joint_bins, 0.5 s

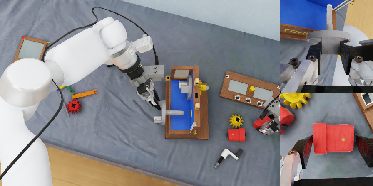R joints -8 59 -55 38 29 -22 -48, 549 -255 16, 4 28 -96, 86 -49 -10, 63. L joints -8 -61 78 -48 -59 20 69, 470 106 162, -31 -60 -74, -83 -21 52, 26. Camera 85 59 1417, 31 9 -95, 27 -96 0

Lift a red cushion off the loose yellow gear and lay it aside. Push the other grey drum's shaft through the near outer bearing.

131 128 119 128 136 129 130 59 128 123 127 130 127 131 126 0
